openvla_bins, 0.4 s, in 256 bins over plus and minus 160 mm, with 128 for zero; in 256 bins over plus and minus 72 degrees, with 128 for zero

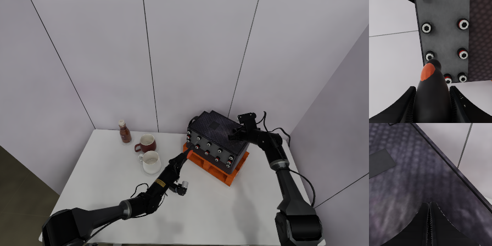R 231 36 842, -28 -11 95, 94 -22 25, 0. L -10 149 773, 55 -60 58, -11 63 77, 32. Camera 901, 3 -68 -74

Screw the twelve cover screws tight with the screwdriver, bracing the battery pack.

128 128 128 128 128 128 0 107 126 147 115 147 122 0
